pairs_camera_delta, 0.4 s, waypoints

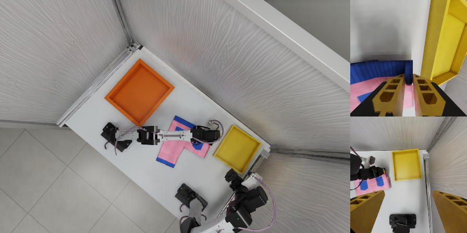R 320 298 911, 33 -29 90, 77 64 -7, 94. L 226 139 1197, 48 21 86, 76 38 -52, 11. Camera 1254, 0 -10 -100

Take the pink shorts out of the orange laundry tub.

R: position x=+0 y=+0 z=+0 | L: position x=+3 y=-6 z=+17 rotation rx=+1.7 ry=-5.0 rz=+0.5 grip=-11
